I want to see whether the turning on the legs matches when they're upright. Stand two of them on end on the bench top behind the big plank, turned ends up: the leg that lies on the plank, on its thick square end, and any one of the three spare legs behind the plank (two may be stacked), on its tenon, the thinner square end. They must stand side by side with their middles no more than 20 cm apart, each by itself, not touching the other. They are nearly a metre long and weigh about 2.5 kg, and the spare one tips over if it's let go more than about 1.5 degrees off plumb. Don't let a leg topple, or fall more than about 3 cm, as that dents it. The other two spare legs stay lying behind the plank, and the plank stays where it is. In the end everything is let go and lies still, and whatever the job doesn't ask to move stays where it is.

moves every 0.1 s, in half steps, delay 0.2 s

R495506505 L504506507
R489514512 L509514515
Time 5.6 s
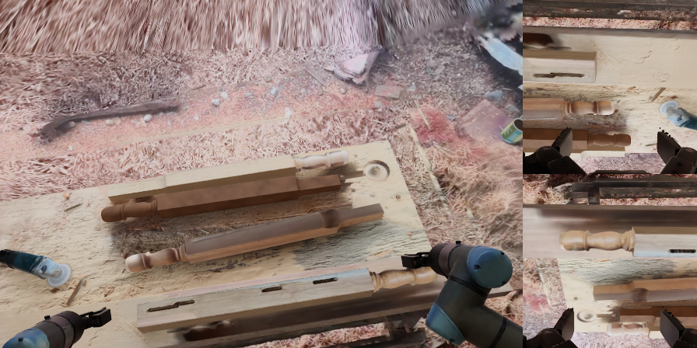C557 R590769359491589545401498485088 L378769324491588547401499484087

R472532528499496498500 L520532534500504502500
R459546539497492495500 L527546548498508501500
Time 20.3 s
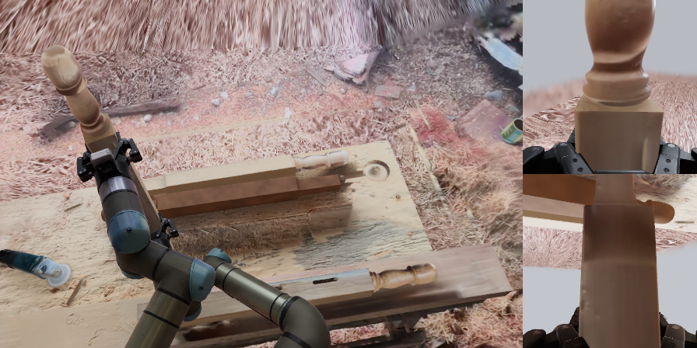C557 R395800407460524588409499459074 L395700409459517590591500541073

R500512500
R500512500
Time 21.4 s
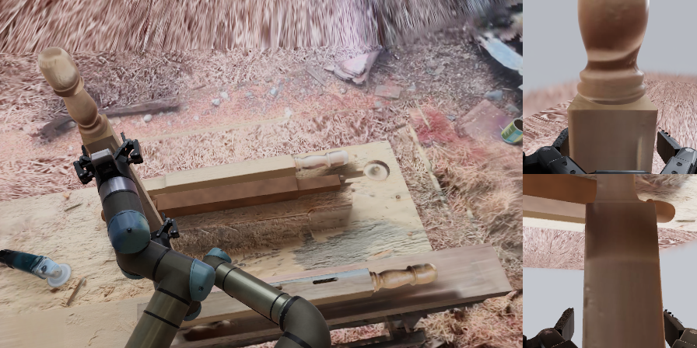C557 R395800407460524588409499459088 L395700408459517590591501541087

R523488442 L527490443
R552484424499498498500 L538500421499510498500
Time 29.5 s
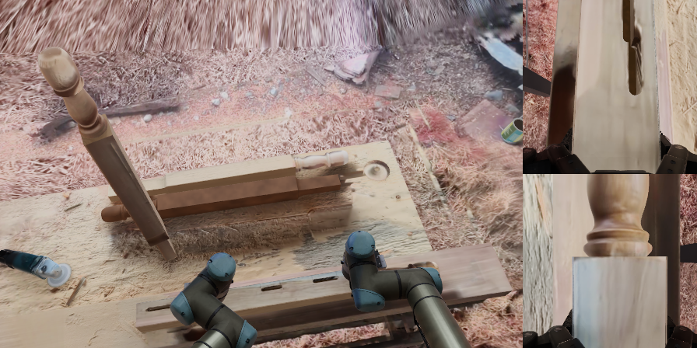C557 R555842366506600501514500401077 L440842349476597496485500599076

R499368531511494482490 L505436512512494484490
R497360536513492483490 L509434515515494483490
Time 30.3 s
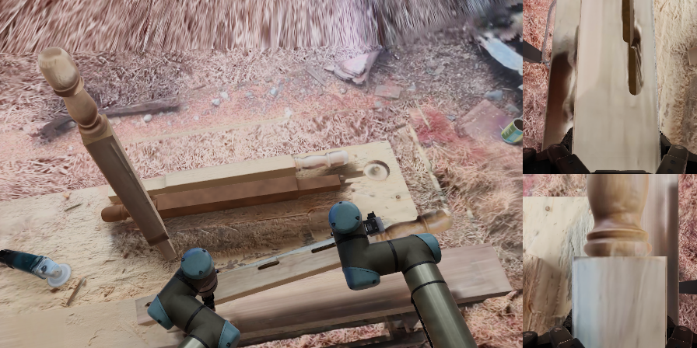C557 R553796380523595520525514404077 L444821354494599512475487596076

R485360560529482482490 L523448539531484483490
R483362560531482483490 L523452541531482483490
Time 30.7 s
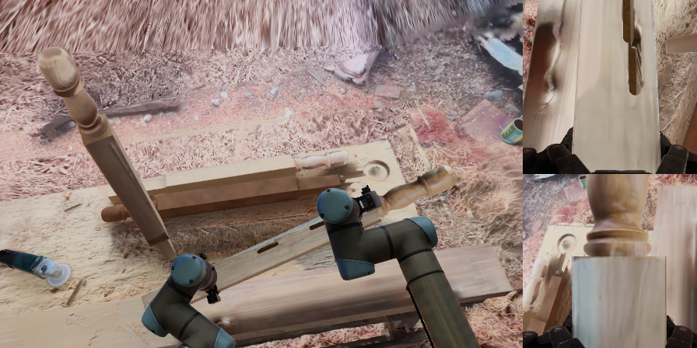C557 R551767392531586542538529412077 L448811362503595532462471588076

R472362555533480483490 L525454547535480484490
R469366552533478482490 L525454549535478482490
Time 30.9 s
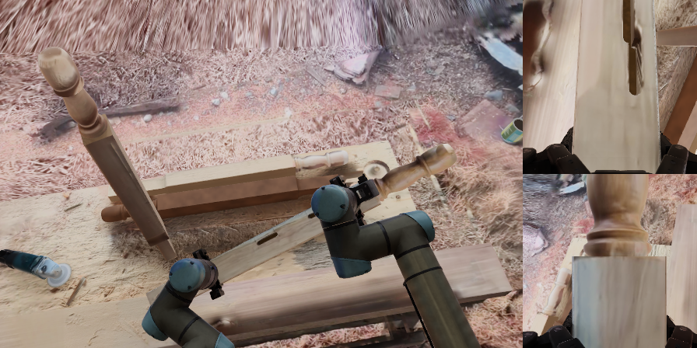C557 R549757396532581549543534416077 L450808365505592539457466584076

R463366549533478482490 L522454551535478482490
R462368546533478482490 L522454553535478482490
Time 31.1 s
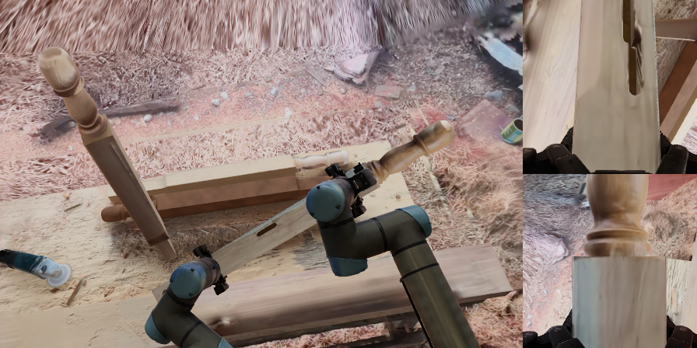C557 R546742402532571562552542425077 L453802371507585552448459575076

R454372542533476483490 L521456557535476484490
R451374541533476482490 L519458558535476484490
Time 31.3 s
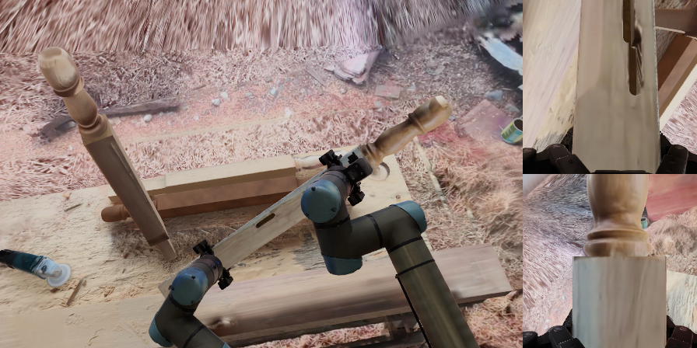C557 R542729406531562572559546434077 L455798375508578562441454566076

R441384537533474482490 L515466557533474482490
R434390535534474480490 L512472559534474480490
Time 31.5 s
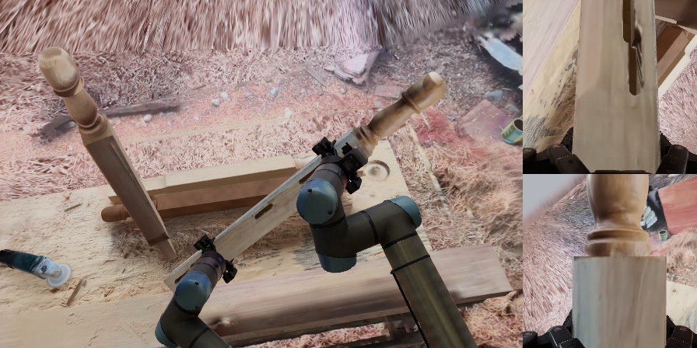C557 R538717410528552580567550444077 L457794381507571570433451556076

R424404531532474479490 L508484560534472480490
R417412527532474479490 L505490561534472480490
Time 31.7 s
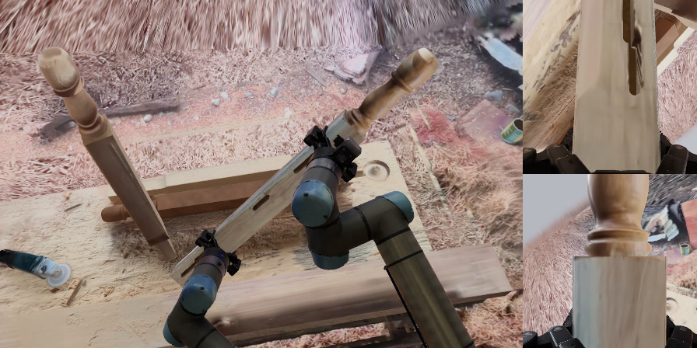C557 R532707413524542588574551455077 L458792386505563578426450545076

R406430522530472479490 L498502559532470479490
R397438518530472479490 L494508558530470479490
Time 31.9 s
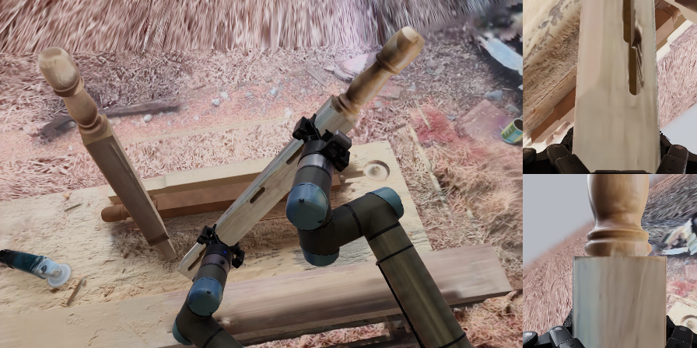C557 R524699416519531593580550467077 L459790392502553585419451533076

R382452512529470476490 L484518556529470476490
R374462510529472476490 L478522556529472476490
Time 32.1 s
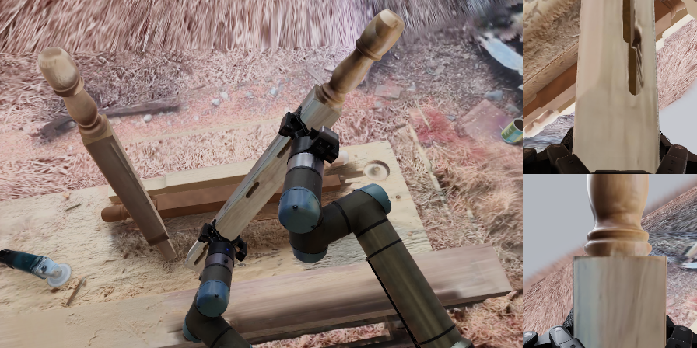C557 R515693417512521597586546479077 L458791397497545589414454520076

R361482505525472473490 L467534550525474475490
R355490503523474475490 L461536548523474475490
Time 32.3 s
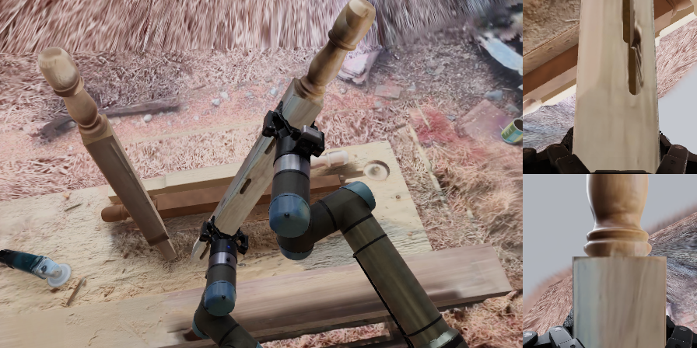C557 R507690418506513599590543488077 L457793401493539592410458511076

R348506497519476474490 L454544538519476474490
R346512497516478475490 L448544535516478475490
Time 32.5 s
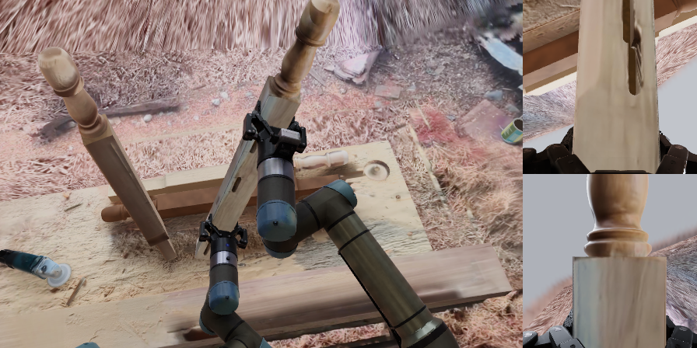C557 R491688418497503600594533502077 L453797406487532594406467498076

R349520494512482476490 L442544525514482477490
R355522493510484478490 L443540523512484478490
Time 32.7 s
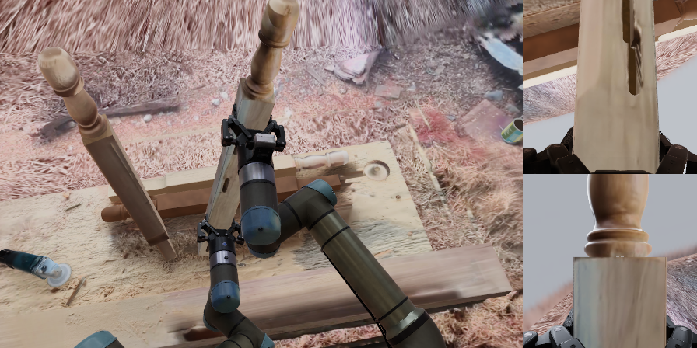C557 R477689418490498599596526510077 L449801410483528595404475490076

R366526492509488482490 L445538515509488482490
R376526492506492483490 L448534512506490483490
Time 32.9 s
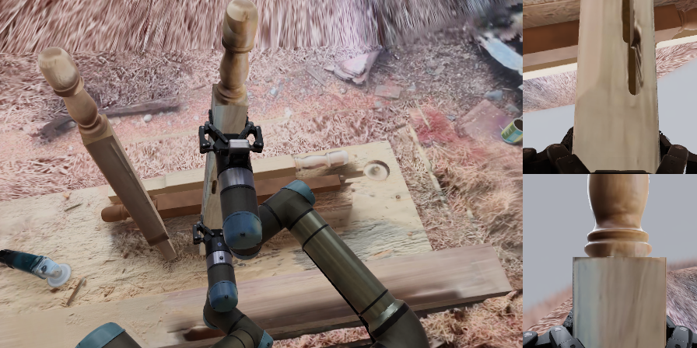C557 R464691417484496599597518516077 L444805412480525595403482484076

R397524493506494485490 L457528506504492484490
R409522494503494486490 L464526503503494486490
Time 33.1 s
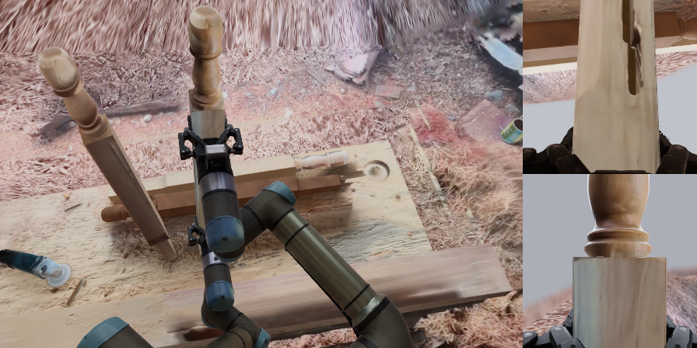C557 R452693417481494598597513520077 L439808413478524594403488481076

R433520496503496488490 L477520502503496488490
R443516498500498490490 L483516502503496488490
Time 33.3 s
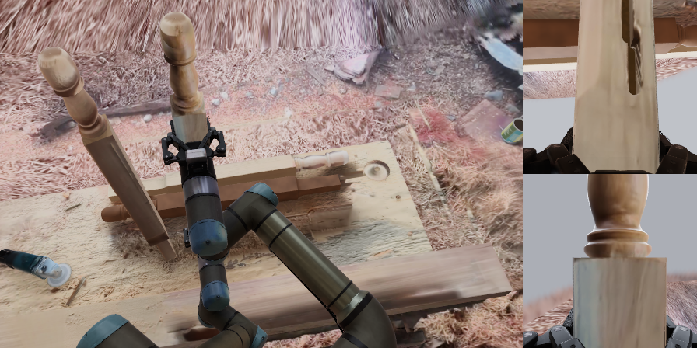C557 R444695416479494598597508522077 L436810414477525594403492478076

R463512499500498490490 L498510501502498490490
R471510499500498492490 L500508502502498492490
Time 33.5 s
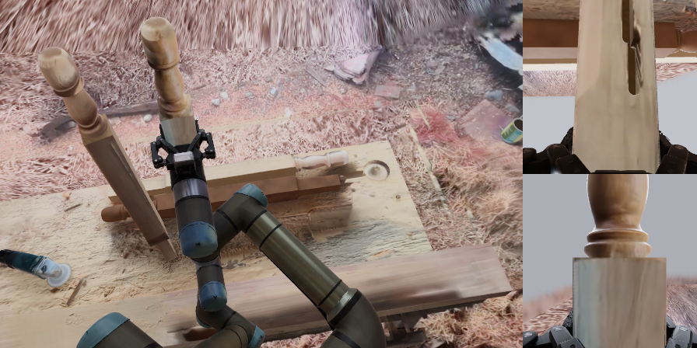C557 R438696415478494597597505523077 L435812414477525594403496478076

R486506499501498494490 L504504501
R488504499 L506500501501498496490
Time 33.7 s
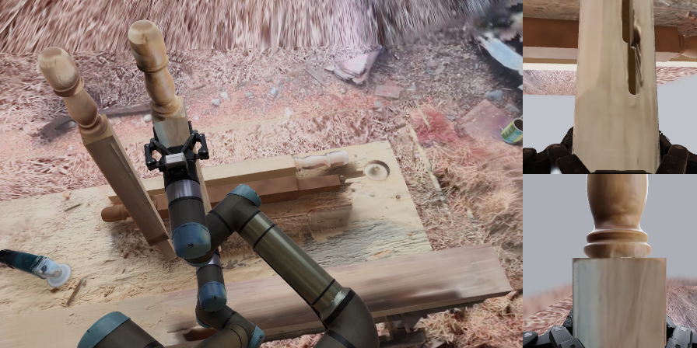C557 R436697415477495597597502523077 L434813414477525594403498477076

R496502499 L504498499
R496502501
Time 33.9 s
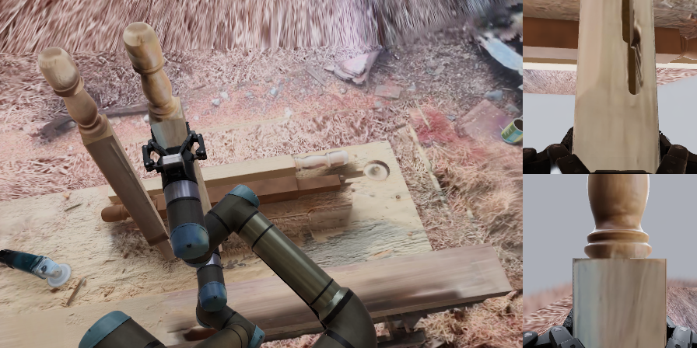C557 R435697415476495597597501524077 L435813414477525594403499477076

R498504501
R498504501
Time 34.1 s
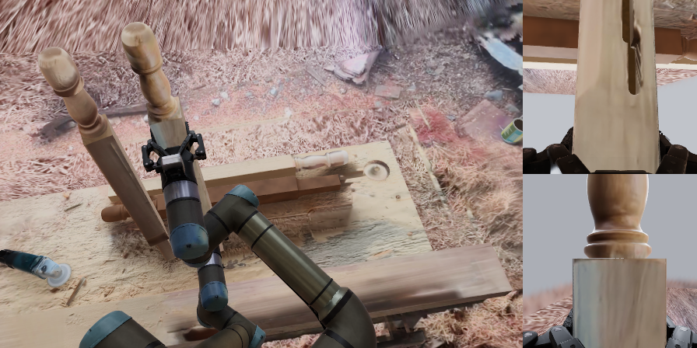C557 R434697415476494597597501524077 L435813414477525594403500476076

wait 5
R500504502 L500500500
R500506502 L500502502
R501508502 L500504502
R501510504 L500506502
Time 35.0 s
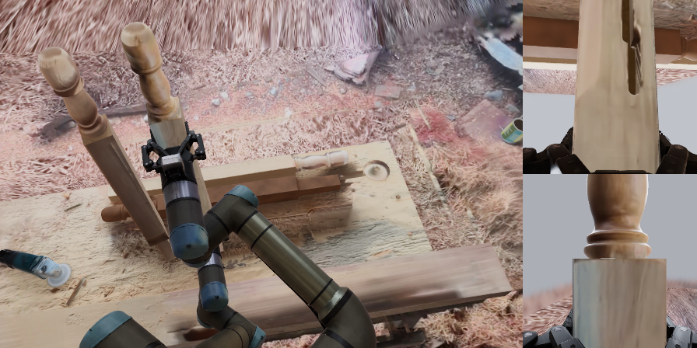C557 R434697415476494597597501524077 L435813414477525594403500476076

R503508505 L501504502
R503508505 L501504502
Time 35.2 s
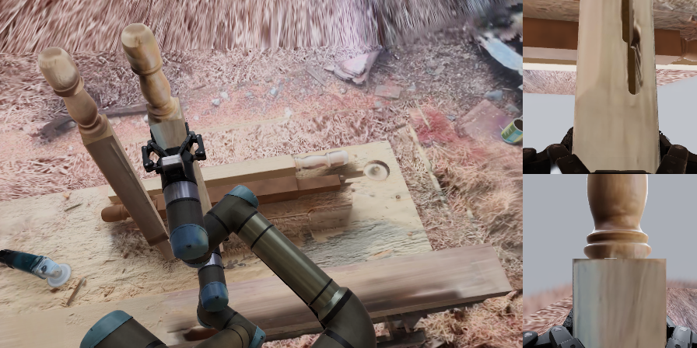C557 R434698415476494597597501524077 L435814414477525594403499476076

R503508505 L501504502
R501506502 L500502502
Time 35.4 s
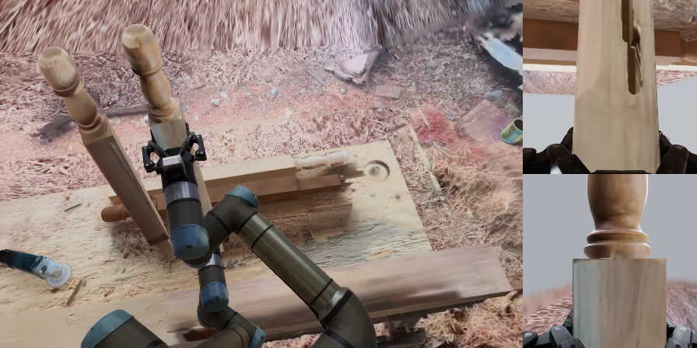C557 R434698416476494597597501524077 L435815414477525594403499476076

R501504502
hold
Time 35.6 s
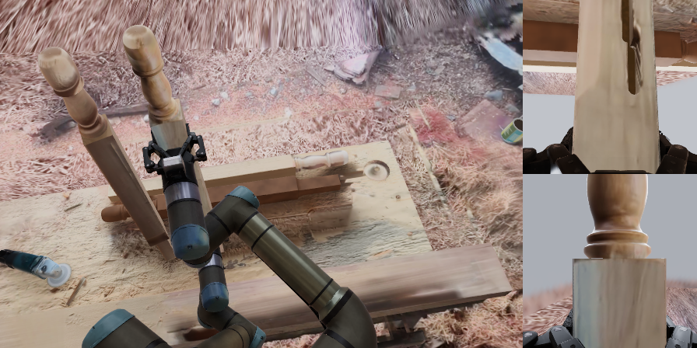C557 R434699416476494597597501524077 L435815414477525594403499476076

hold
hold
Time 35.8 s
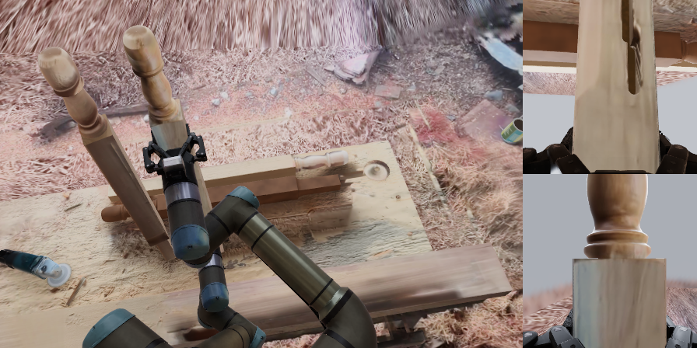C557 R434699416476494597597501524077 L435815414477525594403499476076

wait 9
R500502500 L500498500
R500504500 L500500500
R500502500498500500514 L500500502500500498514
R500502500498500500511 L498498501500500498511
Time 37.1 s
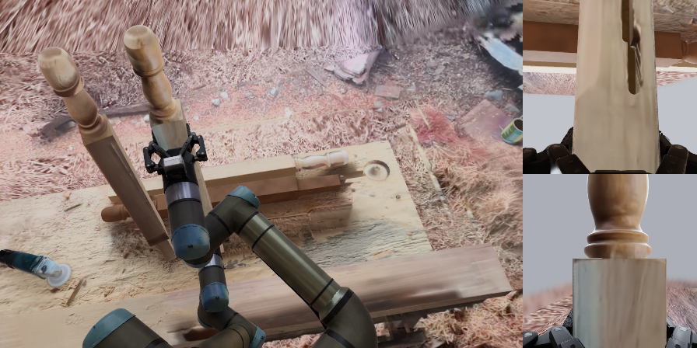C557 R435700416476495597597501524077 L435815414477525594403499476076

R500500500500500500511 L498496501500500500511
R500496498502500500506 L498500500500500500507
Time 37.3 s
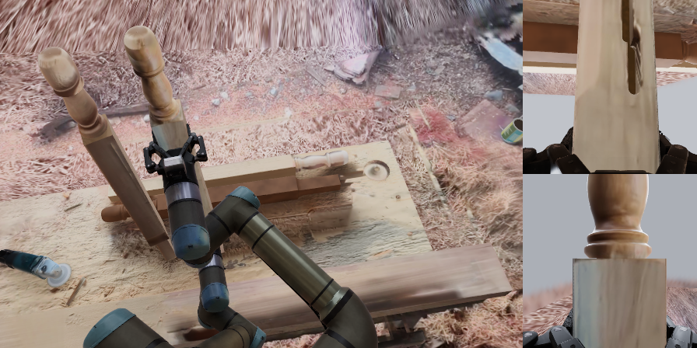C557 R435700416476496597597500524081 L435815414477525594403500476080

R500496498 L500504500
L500504500
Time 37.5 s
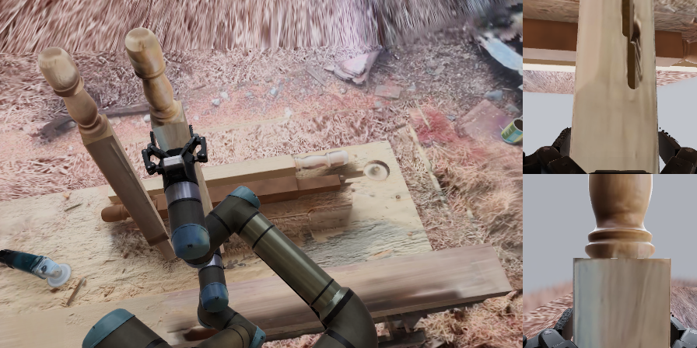C557 R435700416476495597597500524088 L435815414477525594403500476087

L500506500
L500506500
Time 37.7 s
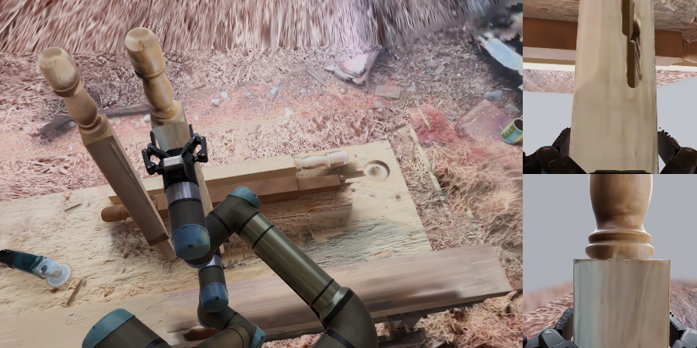C557 R435700416476495597597500524088 L435814414477524594403501476087

L500506500
L500504500
hold
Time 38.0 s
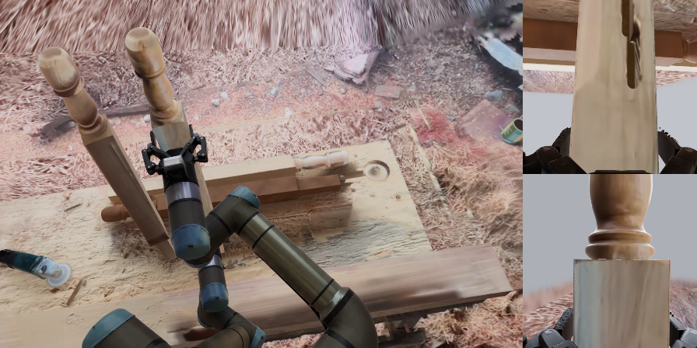C557 R435700416476495597597500524088 L435815414477525594403500476087

R501500486 L503500488
R504500474 L506496477
R513502439 L514484444
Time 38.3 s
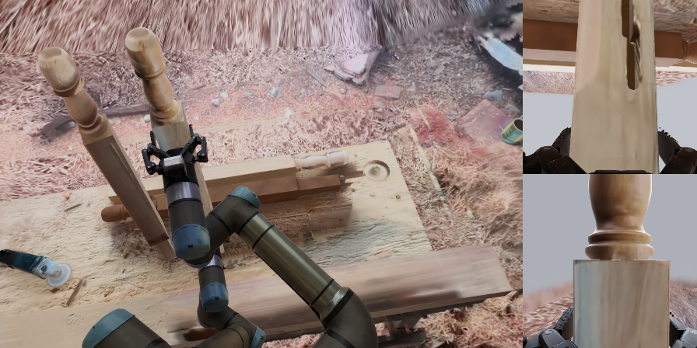C557 R435700416476495597597500524088 L435815414477525594403500476087

R521502417 L520474420
R525504399 L524470403
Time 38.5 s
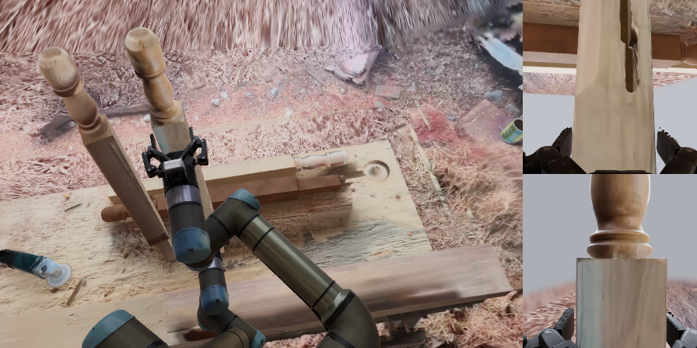C557 R436700412476495597597500524088 L436815410477525594403500476087

R525502401 L524470405
R517502422 L518476428
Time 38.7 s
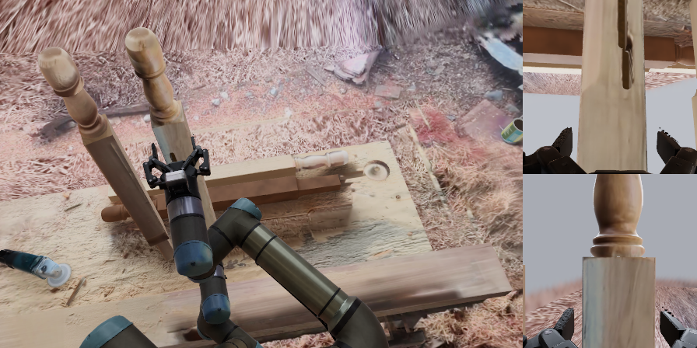C557 R438701403476495597597500524088 L438812401477525594403500476087

R512502445 L512482451
R506500477 L505492481
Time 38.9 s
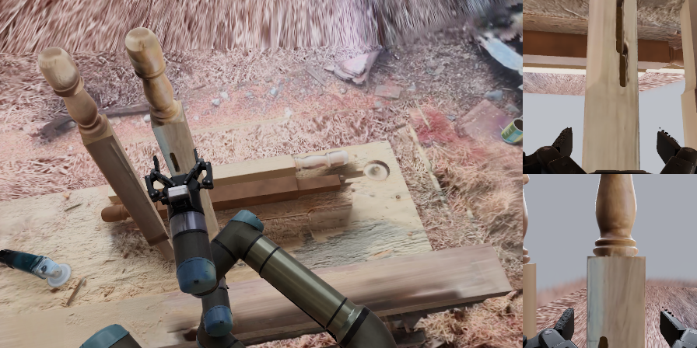C557 R440701394476495597597500524088 L440810393477525594403500476087

R502500490 L502494490
hold
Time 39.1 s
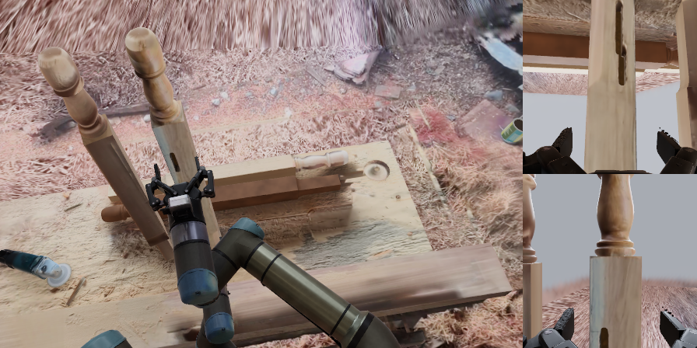C557 R440701392476495597597500524088 L441809391477525594403500476087

hold
hold
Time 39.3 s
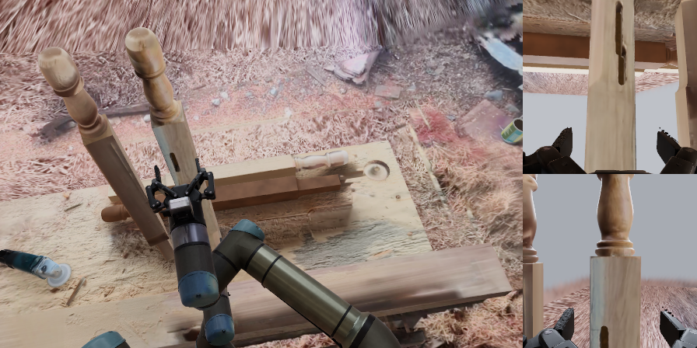C557 R441701392476495597597500524088 L441809391477525594403500476087

hold
hold
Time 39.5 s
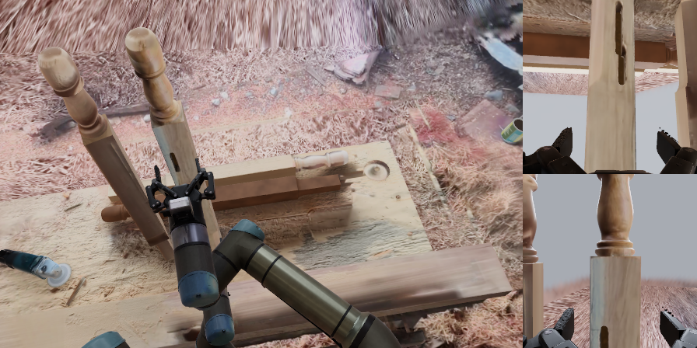C557 R441701392476495597597500524088 L441809391477525594403500476087

hold
hold
